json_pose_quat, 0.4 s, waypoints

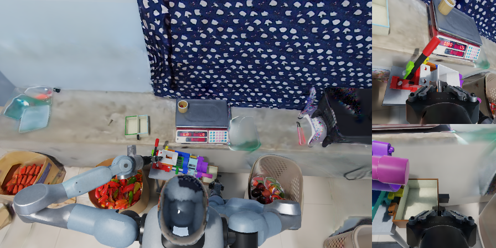R 372 -193 -101, 70 -12 -71, -14 -99 3, 3. L 405 152 150, 47 -48 -74, -9 -86 50, 11. Camera -88 -12 1334, 52 2 -85, 4 -100 0
{"right": {"position": [0.372, -0.193, -0.101], "rotation": [0.041, 0.922, -0.059, 0.380], "gripper": 0.003}, "left": {"position": [0.405, 0.152, 0.150], "rotation": [0.262, 0.933, 0.021, 0.244], "gripper": 0.011}}

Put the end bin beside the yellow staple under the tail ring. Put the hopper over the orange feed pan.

{"right": {"gripper": 0.000}, "left": {"position": [0.399, 0.159, 0.161], "rotation": [0.262, 0.933, 0.021, 0.246]}}
